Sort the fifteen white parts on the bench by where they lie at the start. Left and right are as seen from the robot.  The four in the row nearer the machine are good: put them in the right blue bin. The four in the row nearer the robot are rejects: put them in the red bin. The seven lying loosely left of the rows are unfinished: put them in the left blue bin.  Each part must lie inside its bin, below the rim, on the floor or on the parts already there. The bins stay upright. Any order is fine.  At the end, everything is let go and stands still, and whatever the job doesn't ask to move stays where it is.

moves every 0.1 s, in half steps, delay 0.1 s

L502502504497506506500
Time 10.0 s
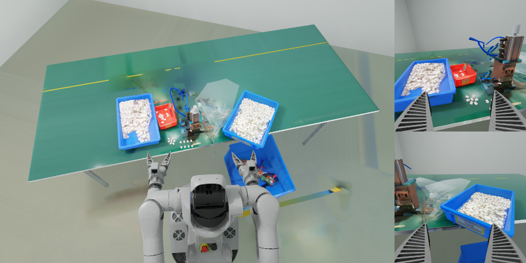C561 R572807391493539592600498509119e563754229 L443802387495534594600503504119e451753223

L503504511495512509500
L511508524490526520489
L516512533484536529489
L519512544480544536486
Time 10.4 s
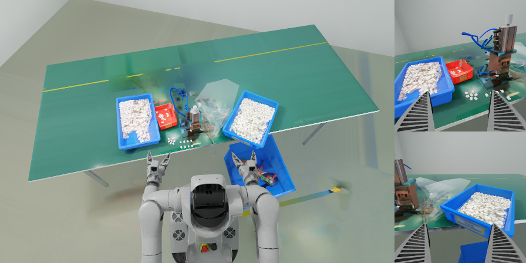C561 R572807391493539592600498509119e563754229 L444805390503540591599513491110e442758228

L521510549481550539491
L521508551479552541486
L521512551479550541490
L515510552481550542486
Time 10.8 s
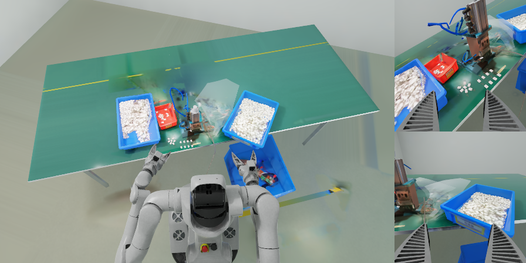C561 R572807391493539592600498509119e563754229 L447809397520558579583533455090e414765249

L512510552479552543491
L510510552479550543486
L508510551481550545490
L505508551481550545486e454348672
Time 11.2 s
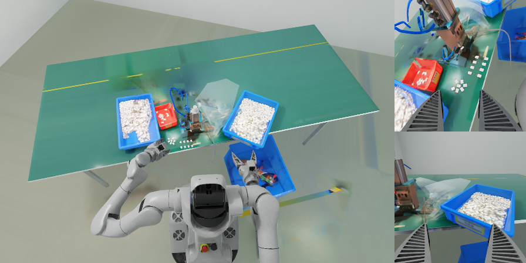C561 R572807391493539592600498509119e563754229 L451814405526576559550542424070e390752283

L503504557481550545491
L493494564484550547486
L481482580487552550490e518492670
L489480590481562556486e533510695
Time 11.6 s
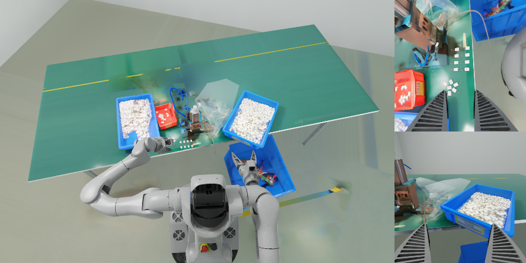C561 R572807391493539592600498509119e563754229 L454821409522589539516536408050e385732311

L502480596476574562491e553452730
L506482600472584572486e582388755
L495480606471592582491e621324772
L478476607473594589490e644302758
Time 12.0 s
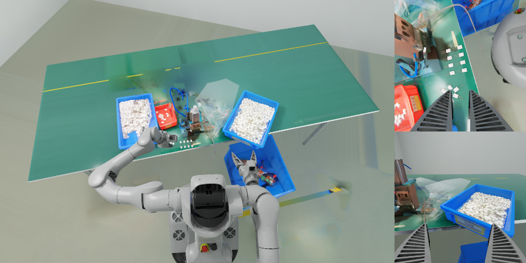C561 R572807391493539592600498509119e563754229 L459826414521594525493527404030e389734330

L453470608476594595494e669284740
L424460604485580591495e661290695
L400448601493566582500e649306646
L397438593500544565500e610344590
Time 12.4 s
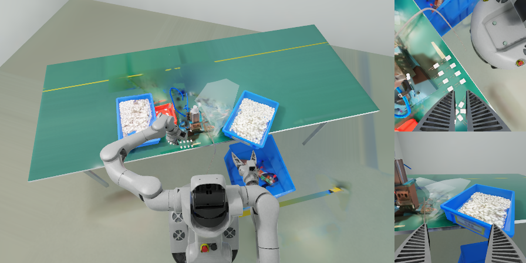C561 R572807391493539592600498509119e563754229 L468831418511599509461513409021e400725354

L426432579508522539500e567398542
L484448547509508511500
L503488508
hold
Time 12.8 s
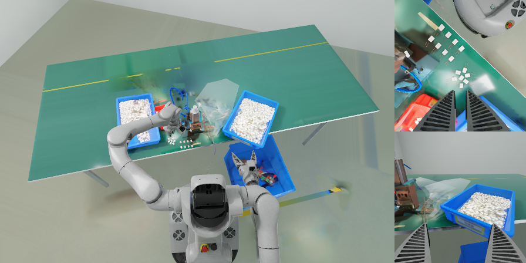C561 R572807391493539592600498509119e563754229 L455823430484598511442500418020e414706365

hold
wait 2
Le514474502
Le529448504
L503486514e537434504
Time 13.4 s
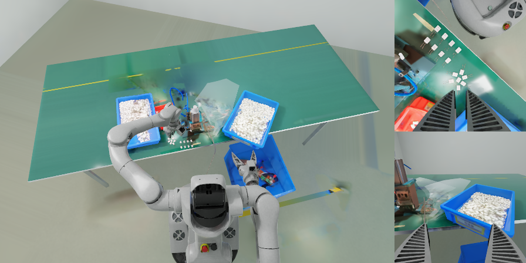C561 R572807391493539592600498509119e563754229 L455824428484598509442498418020e416703365

L502488510e544432502
L499492507e552430502
L496492507e559428500
L490492508e566428498
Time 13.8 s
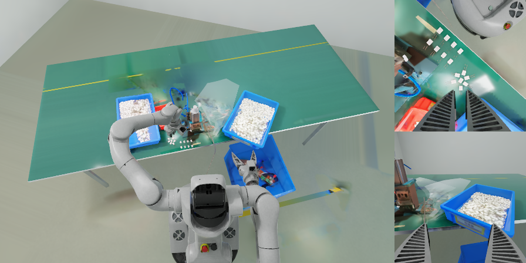C561 R572807391493539592600498509119e563754229 L457824429485598509441498419020e422693366

L488494508e565436497
L486492509
L486494506
L487502499
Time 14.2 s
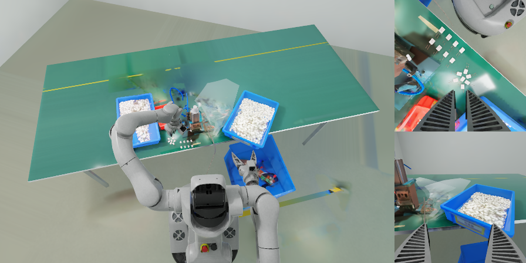C561 R572807391493539592600498509119e563754229 L457822430484598511441499420020e430686366

L493502499
L496500499
L496500499
hold
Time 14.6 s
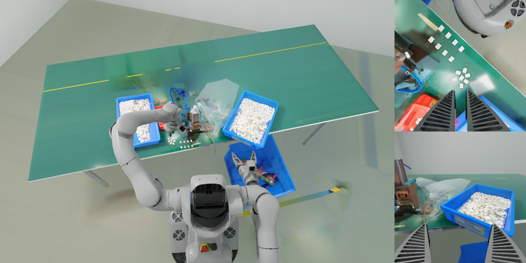C561 R572807391493539592600498509119e563754229 L455822430484598510442499419020e431684366

hold
hold
hold
L493514505500498500500
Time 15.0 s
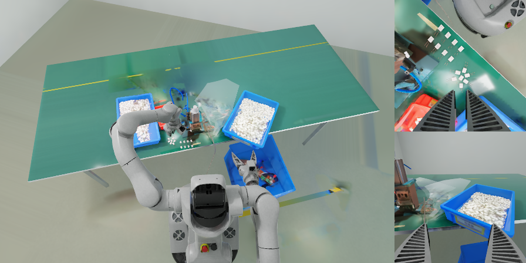C561 R572807391493539592600498509119e563754229 L455822430484598510442499419020e432684366

L486526509500496500500
L472554513500494503500
L464578519502492504500
L467580516502492504500
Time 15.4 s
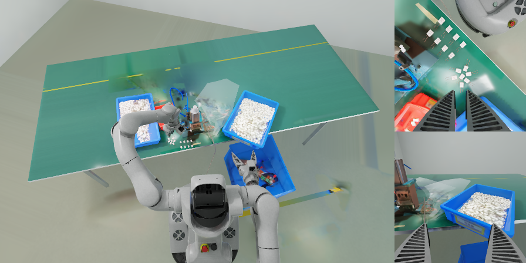C561 R572807391493539592600498509119e563754229 L452829432484598511445500417020e432688369

L474574511500492503500
L480552507500494503500
L486534503
L492516503
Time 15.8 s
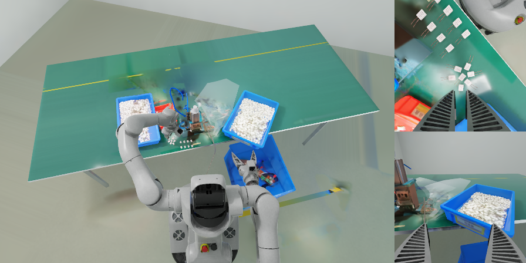C561 R572807391493539592600498509119e563754229 L448841434482598510449499414020e434696373

L494508503
L496502502
L496502502
L496500502
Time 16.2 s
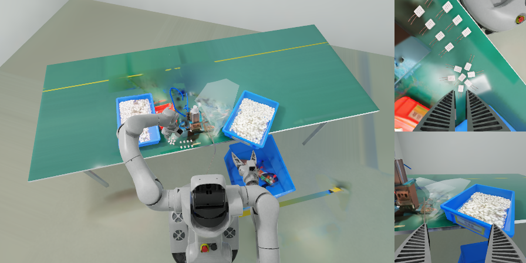C561 R572807391493539592600498509119e563754229 L448843435482598510449499414020e434698373

L496500502
hold
hold
hold
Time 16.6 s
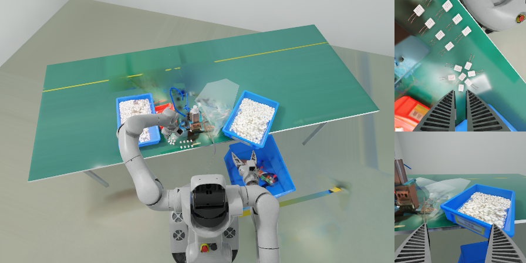C561 R572807391493539592600498509119e563754229 L447843435481598510449499414020e434698373

hold
L497506500
L496510502
L494510503
L497508503
L499508501
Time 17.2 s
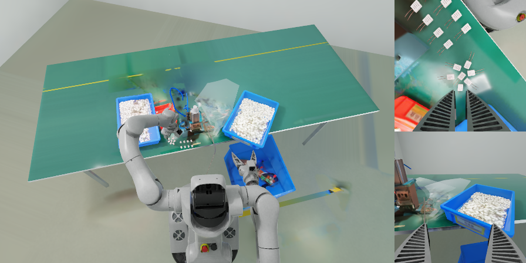C561 R572807391493539592600498509119e563754229 L446844435481598510449499414020e434699374

L499510501
L499510501
L500506500
L501504501
